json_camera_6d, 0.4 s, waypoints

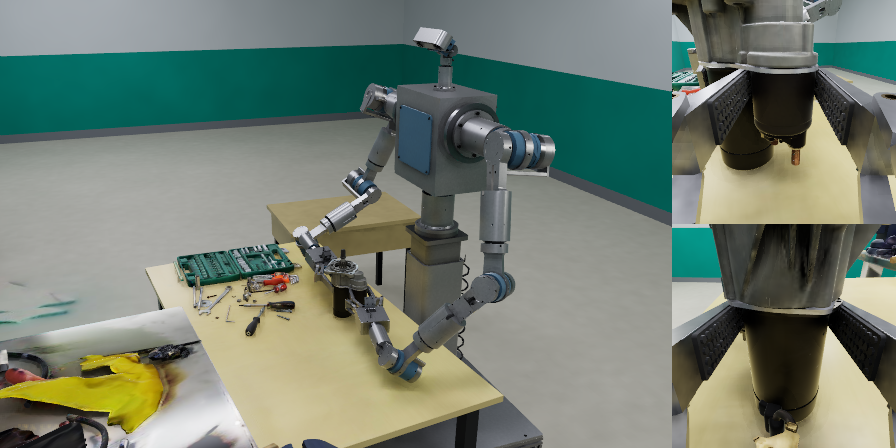R 21 193 1997, 41 45 -79, -91 15 -38, 63. L 71 204 1959, -17 -37 91, 99 -6 16, 50. Camera 968, 0 -94 -34
{"right": {"position": [0.021, 0.193, 1.997], "rotation": [0.053, -0.880, -0.473, -0.912, 0.150, -0.381], "gripper": 0.063}, "left": {"position": [0.071, 0.204, 1.959], "rotation": [0.004, -0.926, -0.377, 0.985, -0.061, 0.159], "gripper": 0.050}}

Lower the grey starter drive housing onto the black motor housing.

{"right": {"position": [0.019, 0.195, 2.000], "rotation": [0.050, -0.871, -0.488, -0.915, 0.156, -0.371], "gripper": 0.027}, "left": {"position": [0.071, 0.206, 1.957], "rotation": [-0.003, -0.926, -0.379, 0.985, -0.069, 0.160], "gripper": 0.050}}
